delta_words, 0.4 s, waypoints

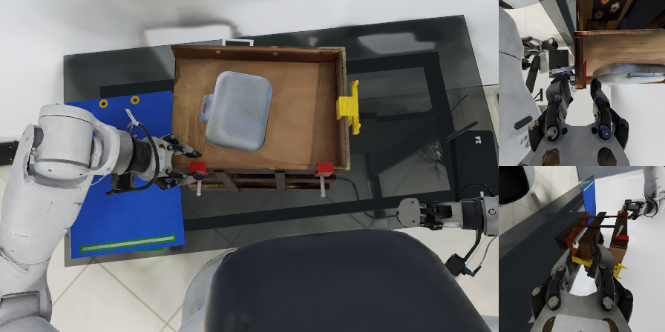R 325 832 65, -92 39 2, -39 -91 14, 39. L -107 742 154, 71 71 -1, 2 0 100, 35. Camera 1056, 0 98 20, 100 0 0

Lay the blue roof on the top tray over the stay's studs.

R right 0 open 1 L left 30 up 53 tipnear 5 ccw 8 tipright 1 open 1
